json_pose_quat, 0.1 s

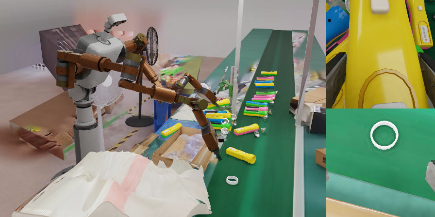R 748 -292 129, 43 12 -89, 26 -97 0, 72. L 612 307 160, 56 40 -73, 64 -76 9, 47. Camera 966 -1681 861, -32 88 -34, 94 34 0
{"right": {"position": [0.748, -0.292, 0.129], "rotation": [0.032, -0.964, -0.128, -0.229], "gripper": 0.072}, "left": {"position": [0.612, 0.307, 0.160], "rotation": [0.090, -0.867, -0.335, -0.359], "gripper": 0.047}}

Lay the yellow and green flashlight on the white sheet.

{"right": {"gripper": 0.073}, "left": {"position": [0.561, 0.343, 0.153], "rotation": [0.104, -0.853, -0.369, -0.354], "gripper": 0.028}}
